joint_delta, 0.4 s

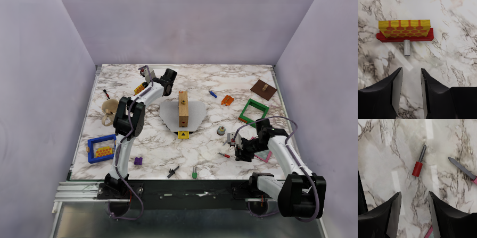R joints -4 62 35 -60 -38 -86, 154 -235 58, 6 61 -79, 99 -10 0, 42. L joints -25 132 107 -39 -52 -62, 519 196 68, 57 61 -55, 75 -66 5, 27. Camera -162 46 951, 50 -1 -87, -1 -100 1

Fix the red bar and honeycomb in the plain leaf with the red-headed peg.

R498499502501502502499 L495526493497452471501
